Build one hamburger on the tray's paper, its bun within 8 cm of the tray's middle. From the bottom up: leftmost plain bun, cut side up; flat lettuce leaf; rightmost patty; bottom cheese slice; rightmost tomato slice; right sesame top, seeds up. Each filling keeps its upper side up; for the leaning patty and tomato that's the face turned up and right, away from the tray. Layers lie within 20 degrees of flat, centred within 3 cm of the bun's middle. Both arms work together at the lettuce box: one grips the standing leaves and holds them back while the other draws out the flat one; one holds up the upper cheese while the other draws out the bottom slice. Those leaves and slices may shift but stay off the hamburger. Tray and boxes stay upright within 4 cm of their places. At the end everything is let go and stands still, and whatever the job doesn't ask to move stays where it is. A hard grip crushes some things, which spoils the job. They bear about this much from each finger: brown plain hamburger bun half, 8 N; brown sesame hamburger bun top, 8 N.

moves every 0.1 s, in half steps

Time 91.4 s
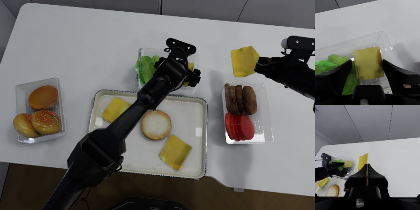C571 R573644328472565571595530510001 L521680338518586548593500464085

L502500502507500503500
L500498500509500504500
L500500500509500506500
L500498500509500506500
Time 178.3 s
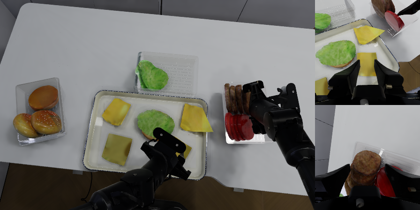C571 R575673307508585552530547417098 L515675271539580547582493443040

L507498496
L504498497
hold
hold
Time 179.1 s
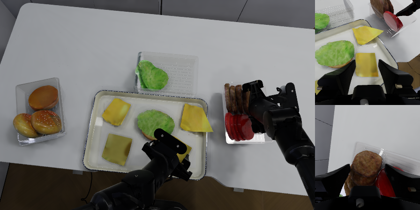C571 R575675308507585552529548417098 L516676271539579547582492444070

R505524517 L501520504503490505527
R503522514 L499524506503492505514
R505518513 L497526507503494505500
R504514511 L497526507503496505500
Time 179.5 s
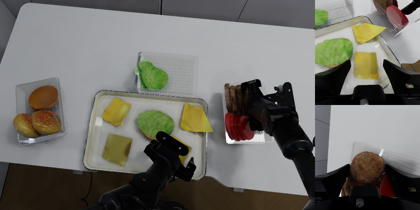C571 R575679311506585552528548417098 L517680271536579549584495446091

R504508507 L497518505
R503502504 L496516503
L496516503
L496520501
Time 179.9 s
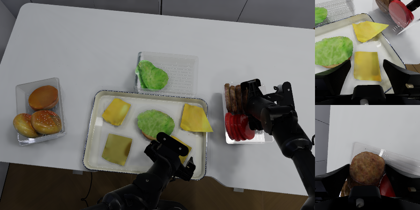C571 R575679311506585552528548417098 L517683271535579550584496447091

L498522500
L498520500
L498514500
L498508502
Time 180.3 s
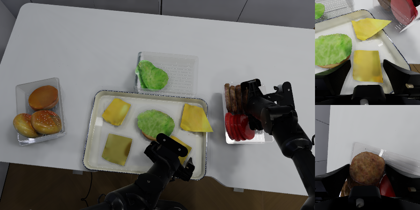C571 R575679311506585552527548417098 L517685271535579550584496447091

L498504502
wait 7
R502502502 L498500500503500504500
R504504501 L498502500503498505500
R502502502500500500495 L500502500503500504495
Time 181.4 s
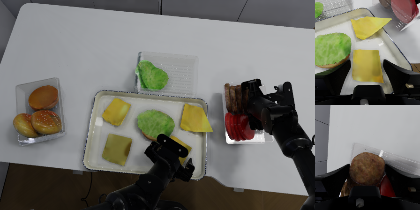C571 R576680311506585552527549417097 L517686271534579550584498446090

R500502502500500500495 L502498502502500502495
R500500500500500500495 L502498502502498500493
L502498502500498500493
L502498500500498500493
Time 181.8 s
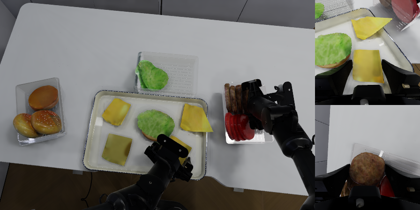C571 R576680312506585552527549417095 L516686271534579551584499446081

R500500500500500500507
L502498500
hold
hold
hold
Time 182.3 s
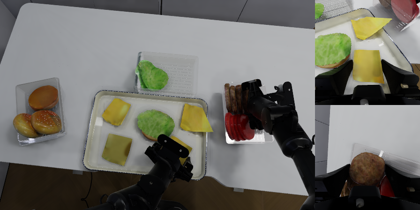C571 R576680312506585552527549417095 L517686271534579551584499447078

L500498500500500500495
L500498500500500500495
L500498500500500500493
L500498500502502500495
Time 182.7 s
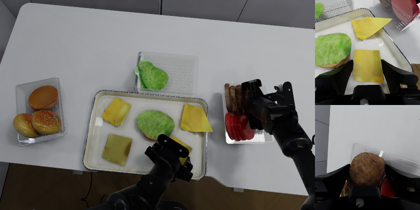C571 R576680312506585552527549417095 L517686271534579551585498447076

L500498502502502500495
L500498500500500500506
hold
hold
R502488500 L500486500
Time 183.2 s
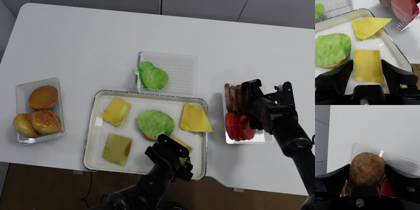C571 R576680312506585552527549417095 L517686271533579551584499446076

R506474499 L500472500
R508462498 L500450502
R510452498 L501432504
R505458497 L501418514504500497500
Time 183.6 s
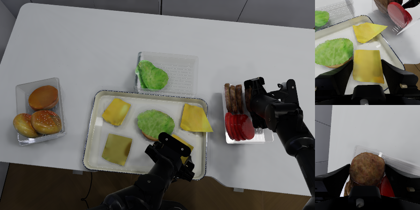C571 R577676312506586551528548417095 L517679271533579551584499446076

R502470498 L498414523
R499482496 L496432521
R499488494 L495448544502496498500
R499488494 L495460564502492498500
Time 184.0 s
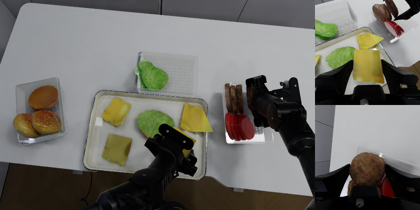C571 R577675312506585552528549417095 L517668276533578552585499447076

R499488494 L497460576504492497500
R499490494 L496468582504492499500
R499492496 L496476584502492500500
R500496498 L497478588502492500500
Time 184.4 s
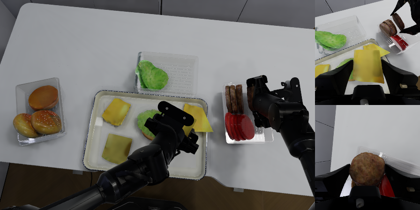C571 R577673312506585552527549417095 L517663289532577556587500451076

L496484564
L497488566
L498488574500496500500
L501488587500494498500
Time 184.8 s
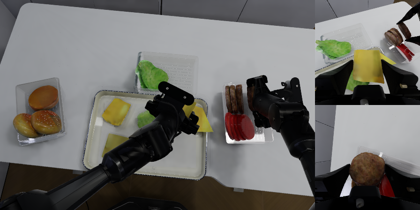C571 R577673311506585552527549417095 L518660301531577557588500453076

L499492566500494498500
L499498566498496500500
L500502573498496500500
L502504583498496500500
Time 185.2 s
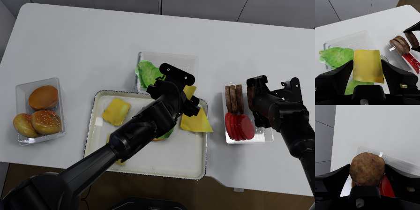C571 R577673311506585552527549417095 L518660310529577557589500455076

L499504567
L500504559498496500500
L502502551
L502502549
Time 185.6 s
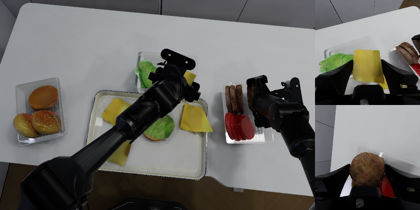C571 R577673311506585552527549417095 L519661321527578557590500457076

L498502543500496498500
L497500537
L498500531
L497498527
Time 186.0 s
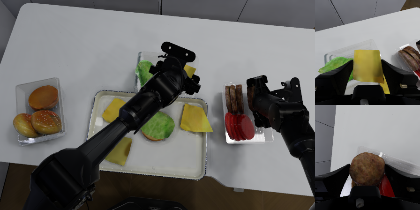C571 R577673311506585552527549417095 L519662326527578557591500458076

L499498525500498500500
L497498525
L496498523
L496498519
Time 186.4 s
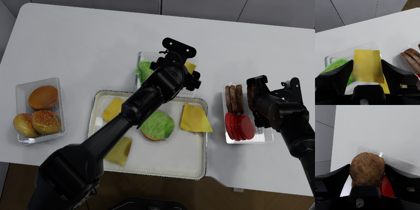C571 R577673311506585552527549417095 L519662329526578556591500458076

L497498515
L496498511
L498498509
L497498507
L495496507
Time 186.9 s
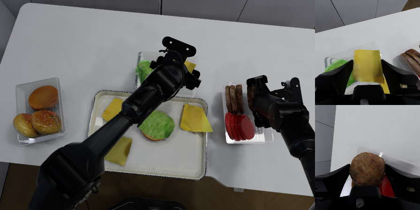C571 R577673311506585552527549417095 L519662330526579556591500458076

L497496507
L499498506
L501498504
hold
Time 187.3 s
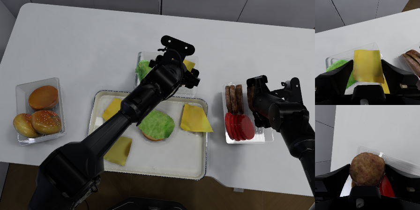C571 R577673311506585552527549417095 L519662331526578556591500459076

hold
L503526505496500501500
L504552511492498502500
L503568514491498504500
L502572512491498504500
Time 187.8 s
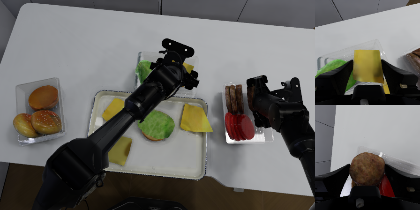C571 R577673311506585552527549417095 L519670332524581553591500460076

R499470496502496498500 L502556508495500503500
R501440494503492493500 L504538507496500501500
R501432494503490493500 L503524505
R500422492502488491500 L503512504498500500514
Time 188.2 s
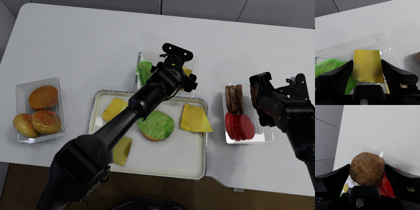C571 R577665311506584553532549419095 L519678333523583551592500460078

R500420488502486489500 L502504502500500500510
R500434488502488491500
R484448483504484487500
R471458477505478483500
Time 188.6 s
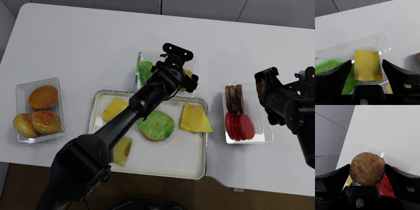C571 R577655309507583555539549422095 L519678333523583551592500460086

R451474469505470476500 L497474496504500499500
R438492464507464472500 L495450493505500497500
R433506460506460470500 L489424488509500496500
R431506463508460470500 L487408484511500496500
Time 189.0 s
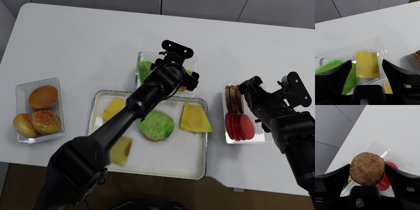C571 R567651302506580559561544434095 L519670332525581553591498459086

R432502467511462471500 L469424467509500496500
R435502470511464473500 L454444452505500497500
R451502479508472480500 L459466457
R458502482509476482500 L454476456503498495500
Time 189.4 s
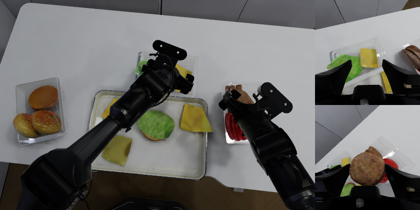C571 R557651297506577564578537449095 L513661326527579555591498459086

R457502480507476484500 L447484449503498495500
R453502479509476484500 L439486441503498493500
R464502485506482489500 L455488460503498495500
R461504487505482487500 L453490460503498495500
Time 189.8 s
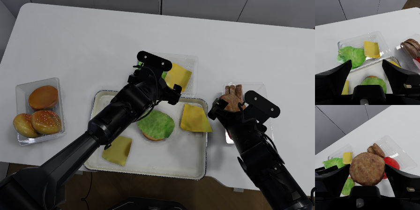C571 R551651294504574567586532460095 L505659317528578556591496459086

R454506487507480484500 L446492456
R447508482507476482500 L436494447501498496500
R440512484507474482500 L430504455499500494500
R434516487507474482500 L425514464
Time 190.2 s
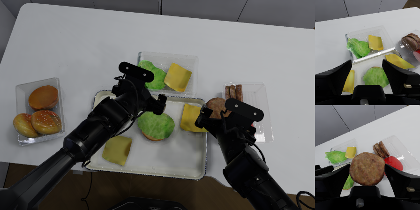C571 R543652291502572570593525472095 L494659310529578556592494460086

R433520491507476484500 L425520470497502496500
R428528498505478485500 L424526476496504499500
R421540504503480485500 L425530482496504499500
R418544506503480485500 L424534487496504499500
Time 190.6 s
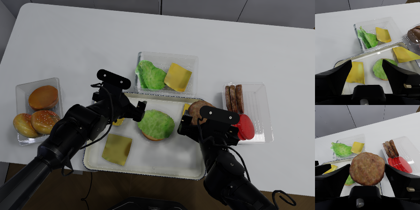C571 R532655290499569572597517484095 L481664306531579553591492459086

R438530508504486489500 L447524490
R436526509504484489500 L447524490498504498500
R429528510506484489500 L439526490498504498500
R417534513505482487500 L426534486496506501500
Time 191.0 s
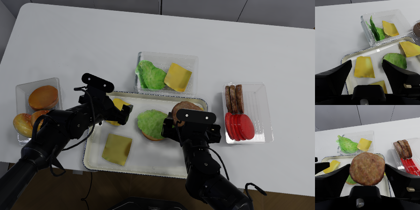C571 R521660292497568573599512494095 L471668305532580550590490458086

R436526509504486489500 L447524488
R438528508504486489500 L474512491
R430530508504484487500 L494504491
R424534509505482487500 L500502490
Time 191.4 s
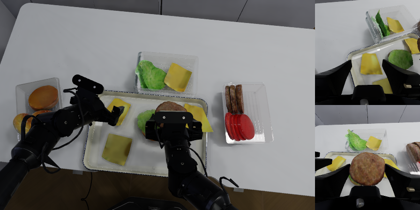C571 R512663293494567574600508502095 L466670305533580550590490457086

R442530506504486489500 L500504490
R462536504502492491500 L500504490
R475540505501496494500 L500502492
R478544504 L501502496
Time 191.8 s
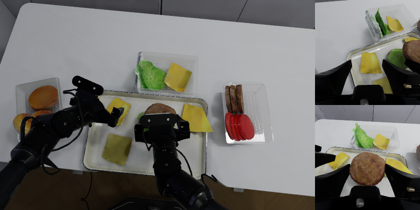C571 R504669293492566574600502508095 L466670304533580550590490457086

R480540502
R480534502502496498500
R480528500
R484524499
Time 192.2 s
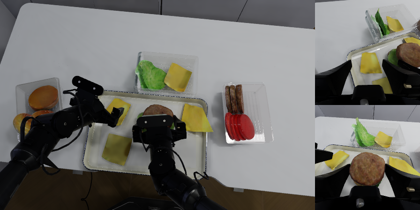C571 R503673294493566575600501509095 L466670304533580550590490457086

R487524498
R489526498
R491530498
R493530495
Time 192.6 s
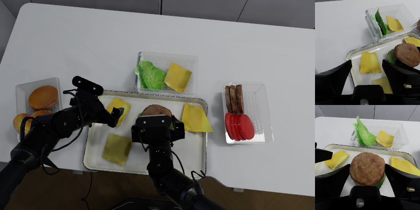C571 R502674294492565575600502509095 L466670304533580550590490457086

R495526495
R496522493
R496520493
R496520493
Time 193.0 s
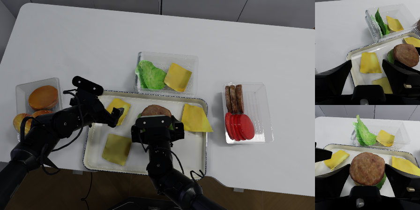C571 R502675294492565575600502509095 L466670304533580550590490457086

R497520495
R497516495
R497510496
hold
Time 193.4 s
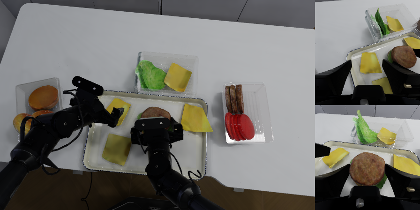C571 R501677294492566575599501510095 L466670304533580550590490457086

hold
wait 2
R502504500502500500500
R502508498504500499500
R499510496506500501500
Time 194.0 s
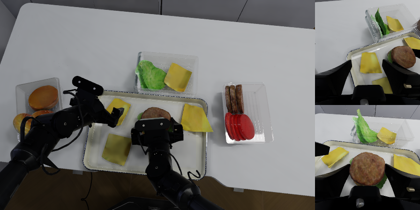C571 R501678294492565575599501510095 L466670304533580550590490457086

R499510496506500501500
R500504498504500501514
R502500502504502499505
hold
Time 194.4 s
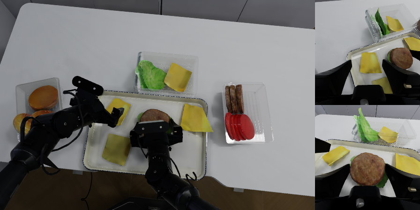C571 R500679293490563577599501511098 L466670304533580550590490457086

R504500501
R505478497
R507458493
R510442490500502498500
